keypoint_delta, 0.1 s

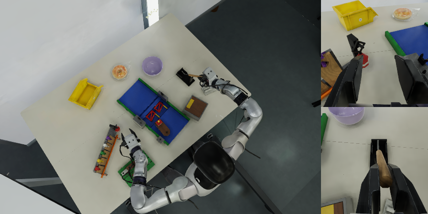R 221 1067 510, -59 56 59, 71 1 70, 12. L -178 1077 197, -49 31 82, 87 6 50, 40. Camera 1215, 0 95 30, 100 0 0

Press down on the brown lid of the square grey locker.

R500498501509500509492500492 L500500500504500502496499498
